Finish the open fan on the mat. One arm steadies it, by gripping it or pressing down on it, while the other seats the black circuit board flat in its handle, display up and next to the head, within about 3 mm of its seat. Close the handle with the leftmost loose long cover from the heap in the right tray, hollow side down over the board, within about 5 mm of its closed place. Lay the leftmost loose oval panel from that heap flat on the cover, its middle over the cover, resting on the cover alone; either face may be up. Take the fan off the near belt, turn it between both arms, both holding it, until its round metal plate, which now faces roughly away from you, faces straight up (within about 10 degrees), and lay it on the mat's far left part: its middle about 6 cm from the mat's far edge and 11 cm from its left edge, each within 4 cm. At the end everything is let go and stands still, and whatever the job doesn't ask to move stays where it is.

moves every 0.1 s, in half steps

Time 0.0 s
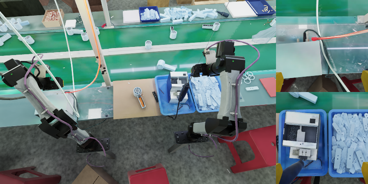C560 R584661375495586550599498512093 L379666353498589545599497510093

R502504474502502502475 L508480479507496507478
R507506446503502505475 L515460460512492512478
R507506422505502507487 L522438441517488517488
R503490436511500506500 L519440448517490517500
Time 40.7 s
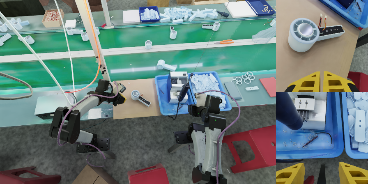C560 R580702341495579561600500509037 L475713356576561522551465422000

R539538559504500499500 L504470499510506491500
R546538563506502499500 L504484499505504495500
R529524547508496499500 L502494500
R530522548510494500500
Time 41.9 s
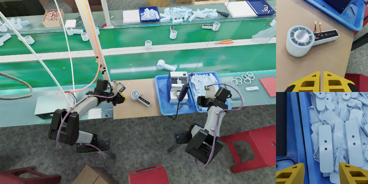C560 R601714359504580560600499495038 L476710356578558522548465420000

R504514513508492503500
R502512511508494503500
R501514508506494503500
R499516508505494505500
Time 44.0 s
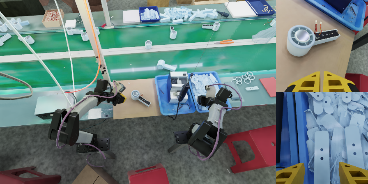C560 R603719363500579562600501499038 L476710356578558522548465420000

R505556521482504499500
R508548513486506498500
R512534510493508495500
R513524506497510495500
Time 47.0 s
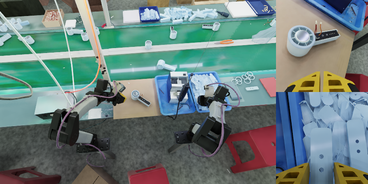C560 R603722363502583556600501495025 L476710356578558522548466420000

R500482500
R500484502
R499486504
R497490504
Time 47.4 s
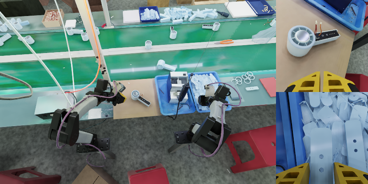C560 R604721363502583555600500496025 L476710356578558522548466420000

R497494504
R497496504
hold
hold
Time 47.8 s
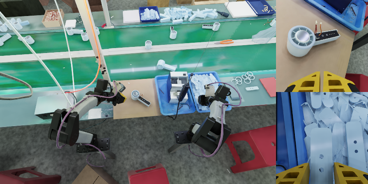C560 R603720363501583556600501497025 L476710356578558522548466420000

hold
hold
R478462488502496498490
R456422474503492496490
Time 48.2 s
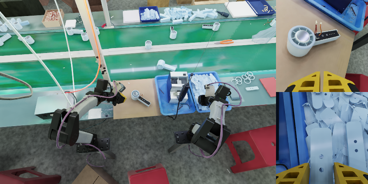C560 R602717362502582557600500497025 L476710356578558522548466420000

R438392461505490495490
R427392449501490496490
R426416431492494501490
R432430422486496502490
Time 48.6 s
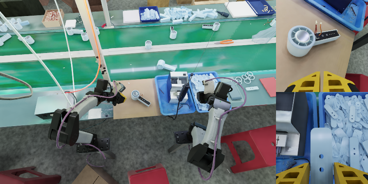C560 R591695358499575566599494508025 L476710356578558522548466420000

R439432415486498502490
R444428413486498502490
R448428412486494502490
R450430412484492501490
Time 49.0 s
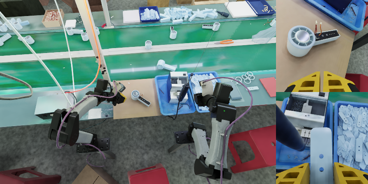C560 R580679348493572569598493518025 L476710356578558522548466420000

R450442414479484503490
R449452418475478504490
R455480432475476506490
R458504448475476506490
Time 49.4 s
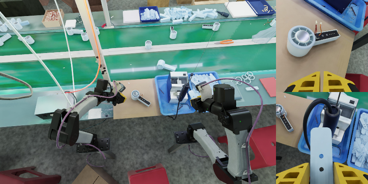C560 R567665333472573562590498543025 L476710356578558522548466420000

R462524459475478504490
R461522465479476505490
R452526486485480504490
R442534506488484502490
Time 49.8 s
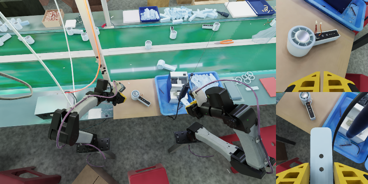C560 R559667326457577548579506561025 L476710356578558522548466420000

R446538519492492499490
R438542542498502498490
R428540555504504499490
R415544561506502501490
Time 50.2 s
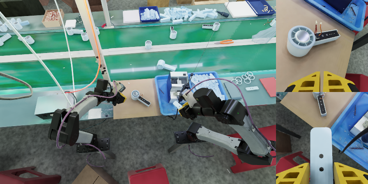C560 R550674325452580537570509571025 L476710356578558522548466420000

R432530555508506501490
R430530553508504501490
R425534550510502502490
R416550553508500499490
